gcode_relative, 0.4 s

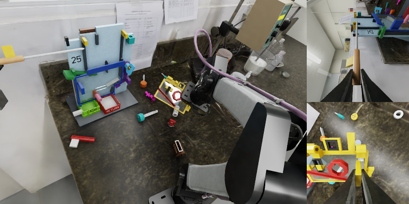R 272 -385 139, 50 -21 -84, -67 -70 -23, 9. L 377 146 300, 64 -77 -1, -2 0 -100, 13. Camera -34 6 597, 54 -41 -74, -41 -89 20

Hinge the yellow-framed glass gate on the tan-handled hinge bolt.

T1 G91 G1 X20.0 Y43.6 Z31.1 A-8.0 B-11.1 C9.8 S0.0
T2 G91 G1 X-0.2 Y-0.7 Z0.4 A0.0 B-0.2 C-0.1 S0.0
